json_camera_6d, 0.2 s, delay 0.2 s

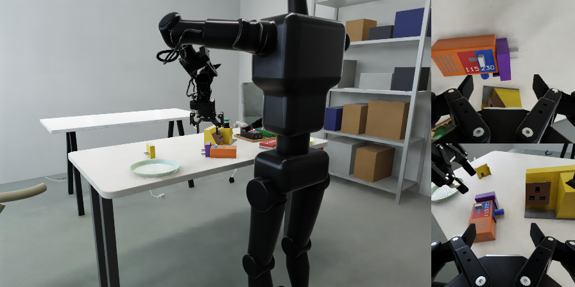R 138 -62 1377, -89 43 13, 12 -4 99, 85. L -34 -46 1309, 4 83 56, -98 -6 16, 83. Camera 369, 0 -97 -23
{"right": {"position": [0.138, -0.062, 1.377], "rotation": [-0.433, -0.901, 0.020, 0.123, -0.038, 0.992], "gripper": 0.085}, "left": {"position": [-0.034, -0.046, 1.309], "rotation": [-0.168, 0.558, -0.813, -0.985, -0.062, 0.161], "gripper": 0.083}}

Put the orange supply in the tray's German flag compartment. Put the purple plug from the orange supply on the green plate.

{"right": {"position": [0.049, -0.036, 1.323], "rotation": [-0.557, -0.819, -0.135, 0.092, -0.222, 0.971], "gripper": 0.086}, "left": {"position": [-0.037, -0.047, 1.307], "rotation": [-0.097, 0.576, -0.811, -0.995, -0.029, 0.099], "gripper": 0.084}}
